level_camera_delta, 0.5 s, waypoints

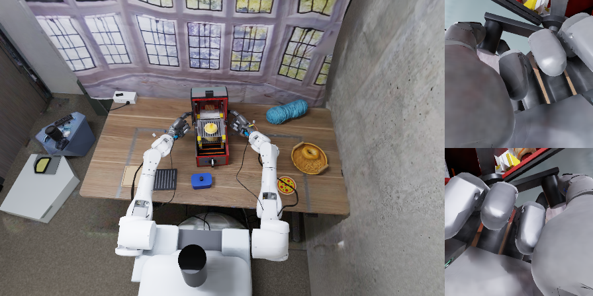R 74 1126 913, -78 -27 57, 3 -92 -38, 15, tips -41 -152 233, -40 -176 234, -15 -137 142, 7 -135 145, 23 -142 130. L -164 1127 895, 68 -26 69, -3 93 38, 15, tips -34 151 228, -34 177 229, -12 139 145, 10 140 147, 28 145 133. Camera 1350, 2 86 52, 100 -2 0

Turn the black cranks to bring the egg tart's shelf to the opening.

R500502500499500500511t500500500 L500500501500500500507i500500500m500500500
